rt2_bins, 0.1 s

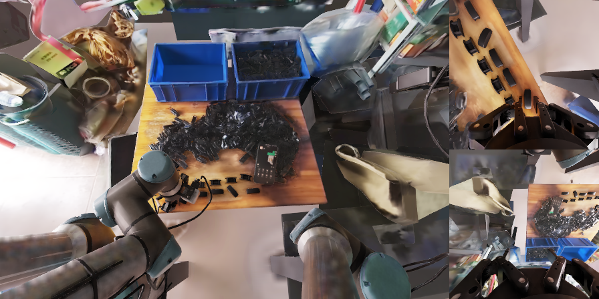R 378 -369 436, 49 1 -87, -1 100 0, 88. L 260 202 25, 0 0 -100, -89 46 0, 30. Camera 72 62 768, 46 -4 -89, -5 -100 2

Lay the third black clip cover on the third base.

0 128 128 128 128 128 128 0 128 128 128 128 128 128 176
